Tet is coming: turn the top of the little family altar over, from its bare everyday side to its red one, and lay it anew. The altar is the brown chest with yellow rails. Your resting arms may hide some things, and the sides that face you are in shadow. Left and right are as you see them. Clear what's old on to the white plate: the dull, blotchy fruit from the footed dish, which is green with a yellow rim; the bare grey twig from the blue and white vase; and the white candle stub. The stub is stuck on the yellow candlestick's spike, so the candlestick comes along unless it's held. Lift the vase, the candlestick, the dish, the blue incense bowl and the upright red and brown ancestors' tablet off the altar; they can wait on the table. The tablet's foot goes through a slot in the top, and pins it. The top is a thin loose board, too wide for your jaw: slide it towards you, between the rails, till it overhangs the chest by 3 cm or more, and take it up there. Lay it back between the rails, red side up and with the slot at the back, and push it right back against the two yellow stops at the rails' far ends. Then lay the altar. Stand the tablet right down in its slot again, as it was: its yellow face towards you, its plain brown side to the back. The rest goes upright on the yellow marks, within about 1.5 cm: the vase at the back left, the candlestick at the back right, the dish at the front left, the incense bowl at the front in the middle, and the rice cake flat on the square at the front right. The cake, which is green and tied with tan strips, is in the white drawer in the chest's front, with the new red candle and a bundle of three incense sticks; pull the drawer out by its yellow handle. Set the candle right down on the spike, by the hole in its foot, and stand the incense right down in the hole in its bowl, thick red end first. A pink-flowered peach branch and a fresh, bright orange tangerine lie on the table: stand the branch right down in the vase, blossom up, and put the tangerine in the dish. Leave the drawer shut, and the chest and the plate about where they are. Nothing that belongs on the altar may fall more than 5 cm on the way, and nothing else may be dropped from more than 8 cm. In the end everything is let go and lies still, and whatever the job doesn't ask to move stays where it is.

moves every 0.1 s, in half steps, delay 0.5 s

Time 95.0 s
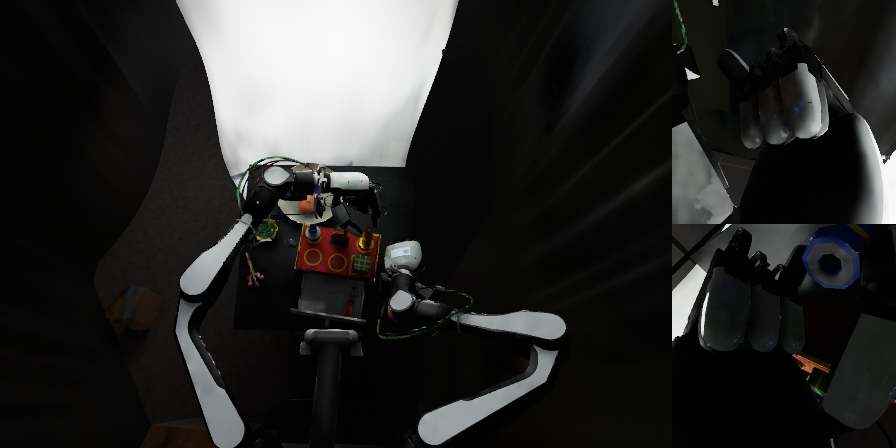C569 R548792324479598503485500401042 L518742339550508414586492550029

R486362507522496518490 L387492515531448518517
R482352509527494522490 L394512516529448526520
R484356508527494522490 L402528514525448532516
R462382510522488518490 L411558514517452543519
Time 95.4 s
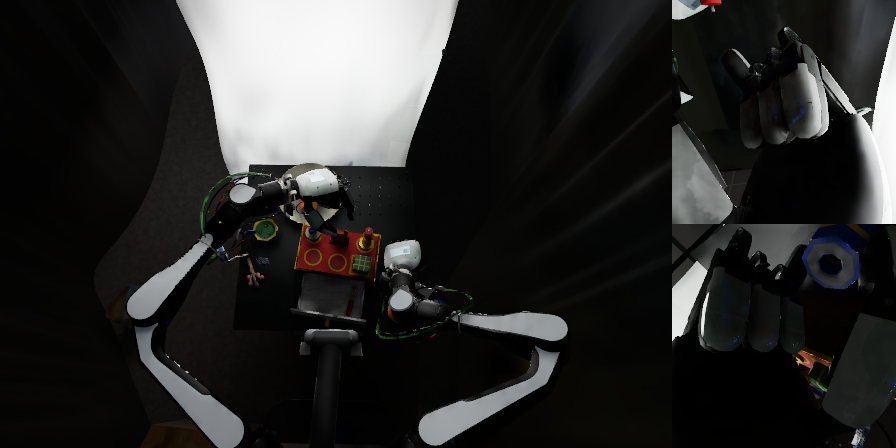C569 R547790324478598503485500401041 L505742342565528429576484563038

R440404510518480513490 L420582511513456552516
R401440512510466506490 L427604515508462563519
R370464514504458500490 L432614517502466571515
R354496513497454490490 L433618518497466573518
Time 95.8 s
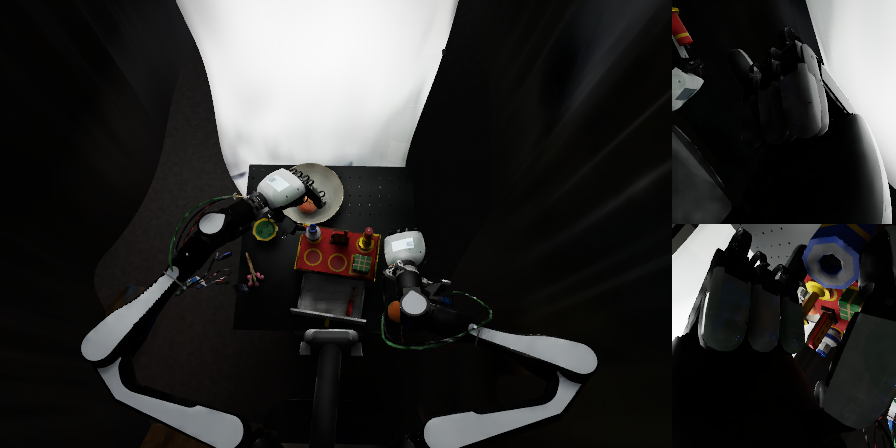C569 R542766324469594513492511401040 L484744348577556468552475582056

R352514513493454486490 L436614519495470574514
R376558507485460479490 L454578512493476557513
R402594501480466474490 L469544505494480541510
R439598491479476477490 L495516503498492519508
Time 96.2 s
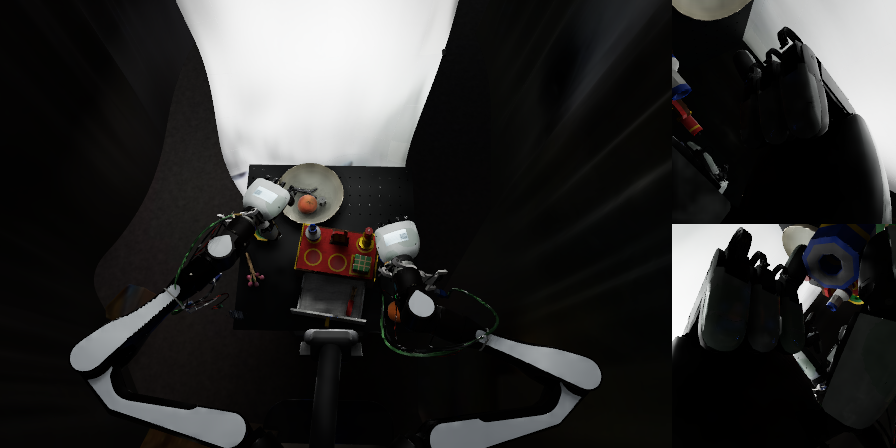C569 R532751326462591516505519402040 L465760352553585496534483593071

R463580485484482481490 L508506503500498504506
R479548490493490490490 L512502501499500498505
R487526500 L504500500499500498505
R492510502 L504498500
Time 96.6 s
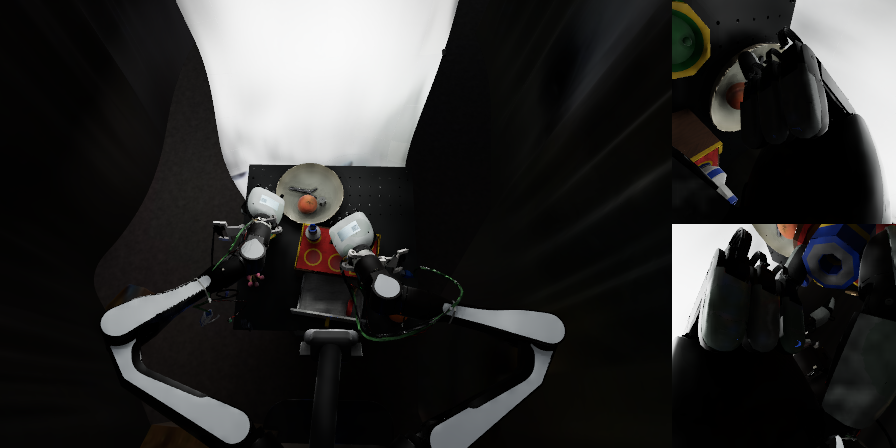C569 R511756330471596502532511406040 L450778355508600500518499598082

R496504502
hold
hold
hold
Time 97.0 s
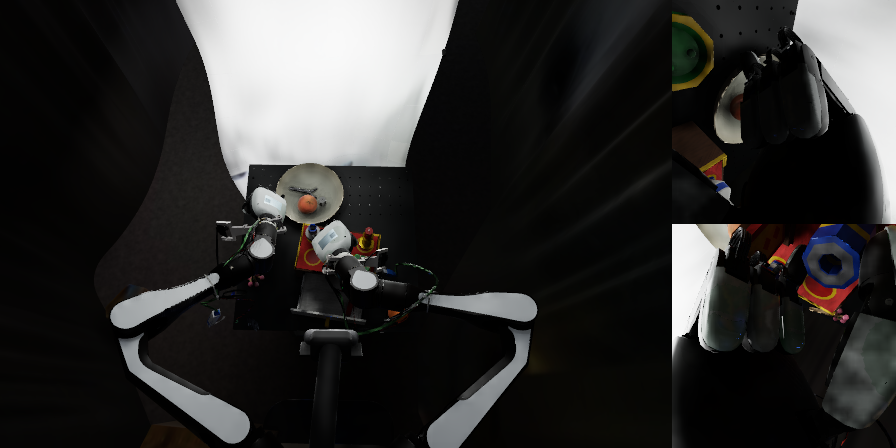C569 R505770328482598490541499409040 L449779356503600500516500599085

hold
R500498500501500502523
R500498500501500502523
R499494503501500502520
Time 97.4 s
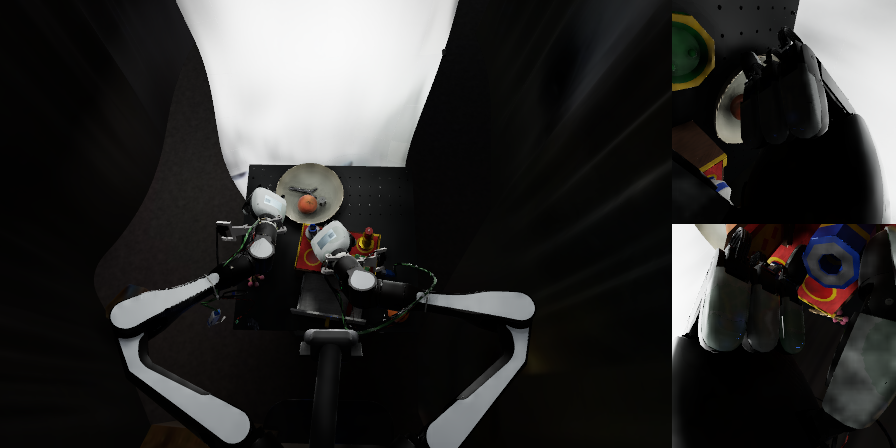C569 R505770328482598491541499409040 L450779356503600500516500599086

R497490504502500504512
R492456506504500503509
R489424510505500504507
R514444470505490506496
R547484429505482506500
R557510408508472507492
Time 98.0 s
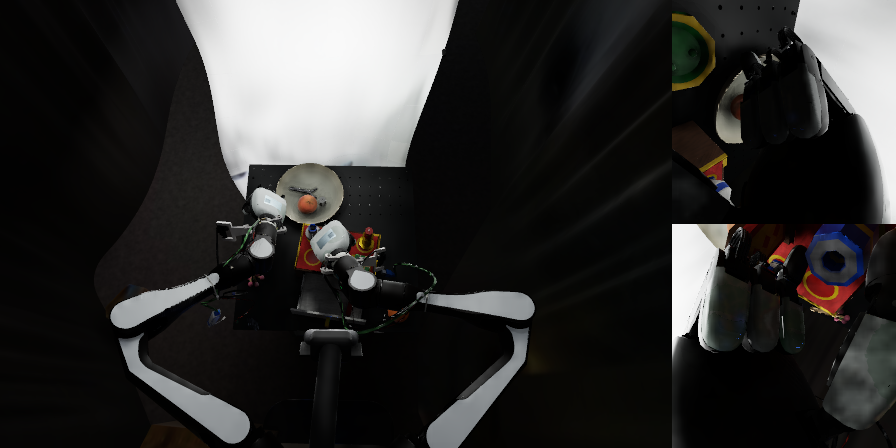C569 R504770329481598491541500409049 L450779355503600499516500599086

R558512419514466511493
R553534446513456503486
R557562467507452492489
R546594488502442481484
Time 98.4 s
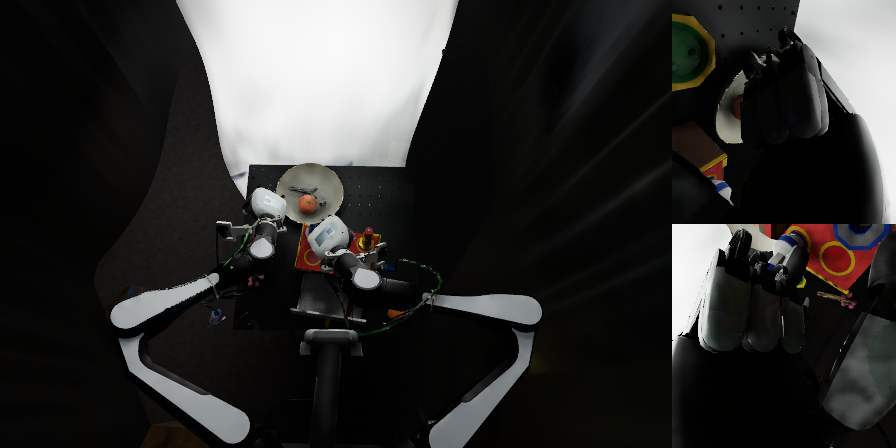C569 R503761326479598494547504412053 L450779355503600499516500599086

R531610500500428473489
R515588490494438476489
R501558475494450483493
R494526476495470491495
